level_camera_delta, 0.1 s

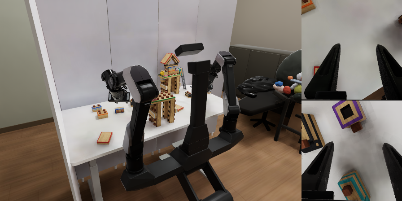R 420 557 1424, -25 87 42, 96 28 -1, 64. L -160 424 922, 2 71 71, 100 0 -2, 50. Camera 613, 0 41 91, 100 0 0

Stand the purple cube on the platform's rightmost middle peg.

R496500507515489496499 L500500500500500500501
